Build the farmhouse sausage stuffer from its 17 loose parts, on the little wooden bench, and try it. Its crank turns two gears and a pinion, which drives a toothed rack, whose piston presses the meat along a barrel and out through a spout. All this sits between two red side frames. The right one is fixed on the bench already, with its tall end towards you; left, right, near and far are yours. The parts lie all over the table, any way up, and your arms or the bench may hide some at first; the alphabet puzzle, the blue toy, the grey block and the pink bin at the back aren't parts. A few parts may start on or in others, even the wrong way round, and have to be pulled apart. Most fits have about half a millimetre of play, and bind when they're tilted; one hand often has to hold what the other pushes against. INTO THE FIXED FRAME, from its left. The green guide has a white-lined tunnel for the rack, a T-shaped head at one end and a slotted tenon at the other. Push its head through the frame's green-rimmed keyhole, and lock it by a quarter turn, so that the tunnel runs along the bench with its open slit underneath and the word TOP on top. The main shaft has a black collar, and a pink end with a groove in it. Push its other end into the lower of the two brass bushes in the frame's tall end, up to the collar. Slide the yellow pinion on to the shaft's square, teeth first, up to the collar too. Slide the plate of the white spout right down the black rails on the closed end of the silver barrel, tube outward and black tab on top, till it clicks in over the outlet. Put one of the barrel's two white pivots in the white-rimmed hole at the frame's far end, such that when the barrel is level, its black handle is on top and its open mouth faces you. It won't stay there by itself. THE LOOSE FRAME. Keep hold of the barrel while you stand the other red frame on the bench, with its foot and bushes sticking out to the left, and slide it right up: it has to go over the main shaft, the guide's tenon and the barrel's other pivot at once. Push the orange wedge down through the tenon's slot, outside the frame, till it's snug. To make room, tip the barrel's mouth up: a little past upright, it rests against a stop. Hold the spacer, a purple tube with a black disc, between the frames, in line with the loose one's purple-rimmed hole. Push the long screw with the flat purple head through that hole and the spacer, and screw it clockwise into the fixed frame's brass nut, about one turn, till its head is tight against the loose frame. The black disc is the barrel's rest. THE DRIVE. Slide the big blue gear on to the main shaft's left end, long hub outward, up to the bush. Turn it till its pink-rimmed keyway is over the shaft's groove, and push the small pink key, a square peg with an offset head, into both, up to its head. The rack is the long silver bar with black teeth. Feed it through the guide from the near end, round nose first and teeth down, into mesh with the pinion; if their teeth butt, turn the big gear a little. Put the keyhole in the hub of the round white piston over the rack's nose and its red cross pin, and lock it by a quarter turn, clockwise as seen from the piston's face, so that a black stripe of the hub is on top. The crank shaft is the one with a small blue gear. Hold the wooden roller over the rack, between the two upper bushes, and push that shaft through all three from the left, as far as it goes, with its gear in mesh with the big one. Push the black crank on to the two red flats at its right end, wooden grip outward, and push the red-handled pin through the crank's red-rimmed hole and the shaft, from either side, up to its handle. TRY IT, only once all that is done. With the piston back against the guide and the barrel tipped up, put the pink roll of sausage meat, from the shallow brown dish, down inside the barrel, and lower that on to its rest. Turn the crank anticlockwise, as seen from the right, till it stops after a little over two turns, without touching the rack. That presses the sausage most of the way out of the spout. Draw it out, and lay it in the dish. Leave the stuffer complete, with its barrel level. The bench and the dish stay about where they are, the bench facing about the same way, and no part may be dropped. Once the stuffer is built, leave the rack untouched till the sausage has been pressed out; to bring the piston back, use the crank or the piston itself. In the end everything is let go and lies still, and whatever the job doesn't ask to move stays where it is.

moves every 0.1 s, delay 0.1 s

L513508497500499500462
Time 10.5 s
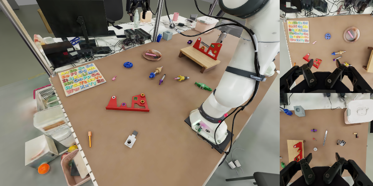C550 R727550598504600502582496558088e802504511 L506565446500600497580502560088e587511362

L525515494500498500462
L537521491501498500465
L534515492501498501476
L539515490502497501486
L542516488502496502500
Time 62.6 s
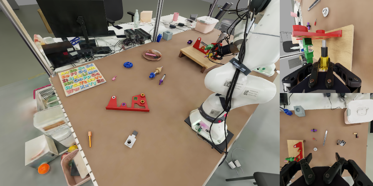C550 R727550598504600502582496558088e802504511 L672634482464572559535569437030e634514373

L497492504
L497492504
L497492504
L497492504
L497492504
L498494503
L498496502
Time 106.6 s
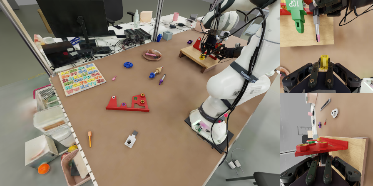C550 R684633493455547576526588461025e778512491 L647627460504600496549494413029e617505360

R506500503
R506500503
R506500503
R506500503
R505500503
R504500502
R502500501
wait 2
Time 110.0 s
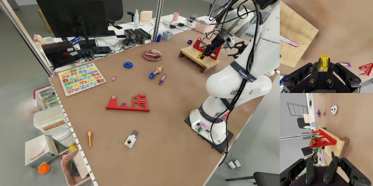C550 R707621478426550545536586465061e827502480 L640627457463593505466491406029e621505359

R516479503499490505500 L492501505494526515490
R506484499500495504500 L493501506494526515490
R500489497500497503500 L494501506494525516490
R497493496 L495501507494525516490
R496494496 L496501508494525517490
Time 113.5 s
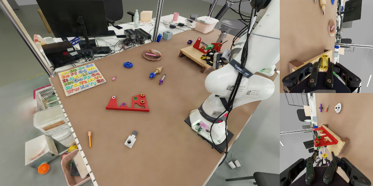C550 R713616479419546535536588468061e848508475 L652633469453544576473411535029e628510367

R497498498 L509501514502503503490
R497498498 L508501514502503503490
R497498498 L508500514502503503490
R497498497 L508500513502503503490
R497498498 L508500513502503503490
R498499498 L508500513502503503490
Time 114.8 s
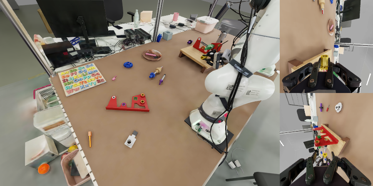C550 R713615479418546535536588468061e848508475 L653633470453543577474410535029e629510368

L505501509501502502490
L505500509501502502490
L505500508502502502490
L505500508502502502490
L505500508502502502490
L505500508
L505500508
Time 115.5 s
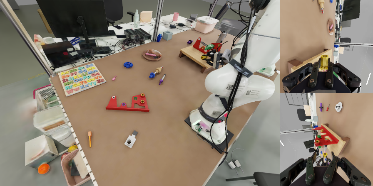C550 R712615478418546535536588468061e848508475 L653633471453543577475410535029e629511369

L505500508
L505500508
L504501506
L503501504
L502501502
hold
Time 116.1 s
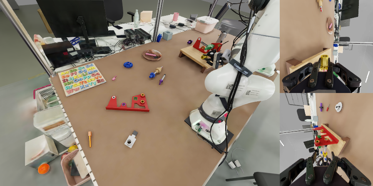C550 R712615478418546535536588468061e848508475 L654633472453541578477409534029e630511370

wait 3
L501500502
L501501503
L502501503
L503502504
L502502503
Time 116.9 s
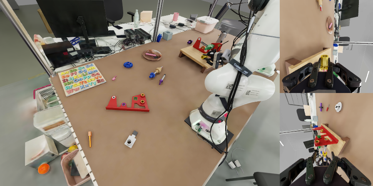C550 R712615478418546535536588468061e847507475 L655633473453541578477409534029e630512371

L502502502
hold
hold
hold
hold
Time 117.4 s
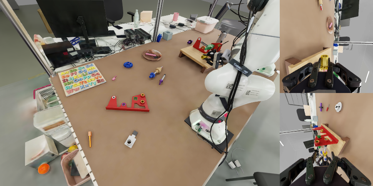C550 R712615478418546535536588468061e847507475 L655634474453541578477409534029e631512371

L501500501
L502500501
L503500502
L504500502
L504500503
L504500503
L504500502
L504500502
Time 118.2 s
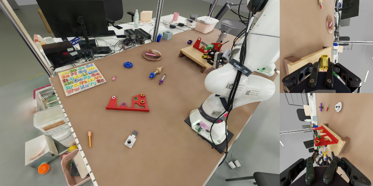C550 R712615478418546535536588468061e847507475 L657634475454541579476409533029e631513372

L503501502
L503501502
L502501501
hold
hold
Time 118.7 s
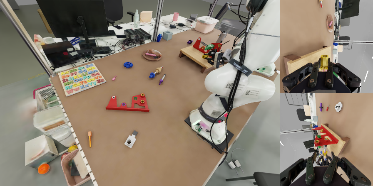C550 R712615478418546535536588468061e847507475 L658634476454541579476409533029e632513373

hold
hold
hold
L504500502
L508499505
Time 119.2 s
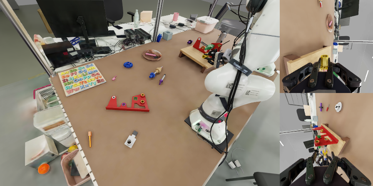C550 R712615478418546535536588468061e847507475 L659634476454541579477409534029e632514373

L512499507
L514500508498498500490
L515500509
L516500510499499501490
L516500510
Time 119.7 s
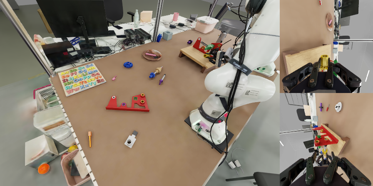C550 R712615478418546535536588468061e847507475 L663633479453541578478409534029e633515375

L516501510
L514501509
L513500508499499500490
L510500507
L508500506
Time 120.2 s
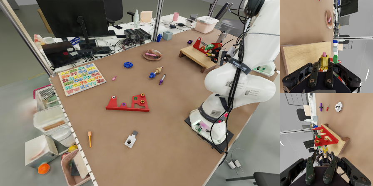C550 R712615478418546535536588468061e847507475 L669633482454540579479409534029e635518378

L507500505
L506500504
L506500503
L505500502
L505500502
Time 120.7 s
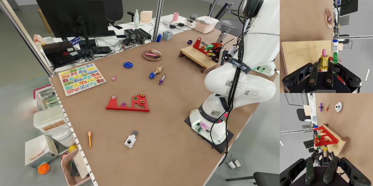C550 R712615478418546535536588468061e847507475 L671633484453540579479409535029e636519379

L505500503
L505500503
L505501503
L503501502
L502501501
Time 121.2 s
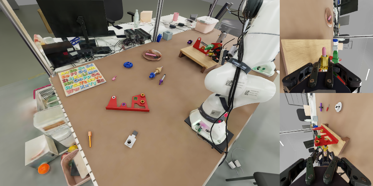C550 R712615478418546535536588468061e847507475 L673633485453540579479409535029e637520380

hold
hold
hold
hold
hold
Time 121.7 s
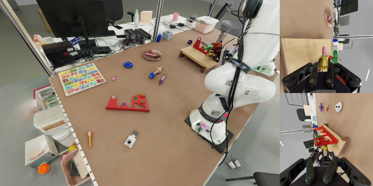C550 R712615478418546535536588468061e847507475 L673633485453541578479409535029e637520380

L502501501
L505501503
L507501504
L508501505
L509501506
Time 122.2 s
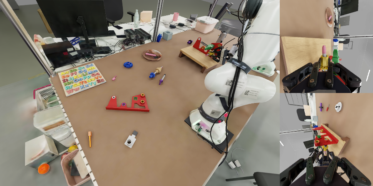C550 R712615478418546535536588468061e847507475 L674633486453541578478409535029e638520381

L509501506
L508501505
L507501505
L507501505
L508501505
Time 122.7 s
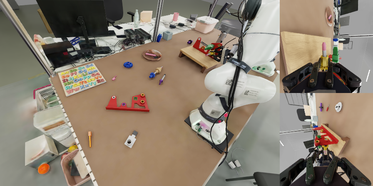C550 R712615478418546535536588468061e847507475 L676632487452541578478409535029e639522382

L508501505
L508501505
L506501505
L505501504
L505501504
L505501504
L505501504
L505501504
L505501504
L505501504
L505501504
L505501504
L505501504
L505501504
L505501504
L505501504
L505501504
L504500502499501500490
L504499501499500501490
L505498501
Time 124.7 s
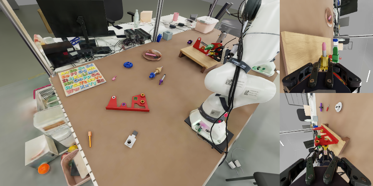C550 R712615478418546535536588468061e847507475 L676632487451541577479409535029e639522382

L506497501
L506497501
L504497500
L503498500
L503498501
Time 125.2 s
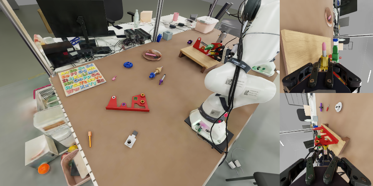C550 R712615478418546535536588468061e847507475 L678632488451541577479409535029e640523382

L503499501
L503499501
L503499500
L502499499
L502499499
L502499499
L502499499
L502499499
L502499499
L502499499
L502499499
L502499499
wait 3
R501492502498508499528 L501499500501500500514
R503485505495516499528 L501499500501500500513
R506480508494521498526 L501499500501500500513
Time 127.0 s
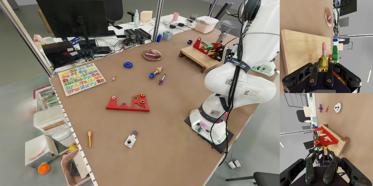C550 R713615479420547538535587464067e848508475 L678632488451541577479409535032e640523382

R508478509494522498517 L498499500501500500506
R512481513494522497508 L502494490
R514485516493522496500 L509488479
R515489519492523495500 L516482467
R515492521491523495500 L521477459
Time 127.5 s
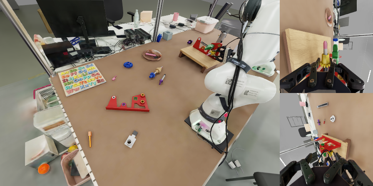C550 R716608485435552556521582447089e853509478 L681632485451541577479409535042e641523382

R511496513494516495500 L512477467
R511497514493516495500e492494513 L491477465502492498511
R514498516492518494500e490494513 L473478463503485495511
R517500520490521493500 L460480462505479491508
R518501520490523493500 L456481461507477489500
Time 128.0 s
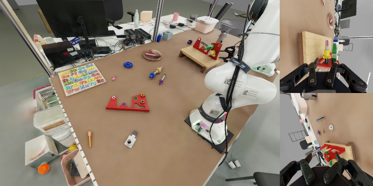C550 R722605493452559565507577436089e854509482 L688626474448543574473410533053e643520376

R518502521489523493500 L454481462508475489500
R518503521489523492500 L453482462508475489500
R518504523488524492500 L453482462509475489500
R518504524488524493500 L453482462509475489500
R517504525488524493500 L453482462509475489500
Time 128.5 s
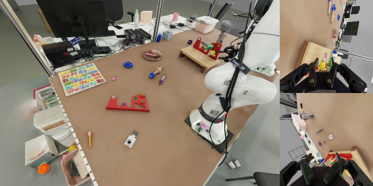C550 R730604504475568569488568428089e853508484 L677622462434547559453413517053e641515371

R517503525488524493500 L453483462509474489500
R517503524487525493500 L452483463510474489500
R517503524487525494500 L451484464510474489500
R517503523487525494500 L450485464510474490500
R517503523487525494500e477491504 L450486464511473491500
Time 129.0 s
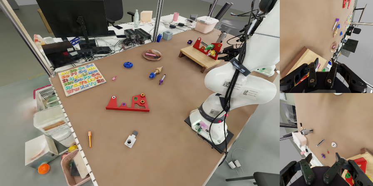C550 R738604515500578563468559426089e849507484 L666618451426553541439421493053e637511365

R517503523487525494500e476491505 L450486463511473491500
R516502522487526495500 L451487463511473492500
R516502522487526495500 L451488463512473493500
R515502522487526495500 L452488463512473493500
R515502522487526496500 L452490463512473494500
